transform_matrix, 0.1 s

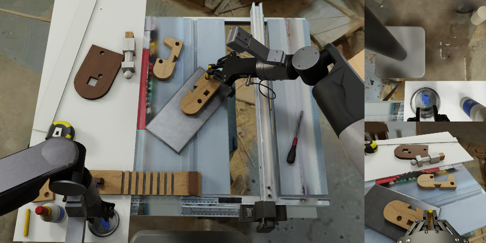R 604 -41 76, 24 78 -57, 95 -30 -1, 9. L 223 224 72, -24 0 -97, -3 100 1, 26. Camera 172 32 909, 33 0 -95, 1 -100 0
right matrix: 0.178 0.953 0.244 0.604 0.546 -0.302 0.781 -0.041 0.818 -0.006 -0.575 0.076; gripper: 0.009
left matrix: -0.971 -0.032 -0.236 0.223 -0.033 0.999 -0.001 0.224 0.236 0.006 -0.972 0.072; gripper: 0.026

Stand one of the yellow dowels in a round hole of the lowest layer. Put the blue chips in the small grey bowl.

right matrix: 0.180 0.953 0.244 0.604 0.546 -0.303 0.781 -0.040 0.818 -0.007 -0.575 0.070; gripper: 0.000
left matrix: -0.971 -0.033 -0.236 0.223 -0.033 0.999 -0.001 0.224 0.236 0.006 -0.972 0.072
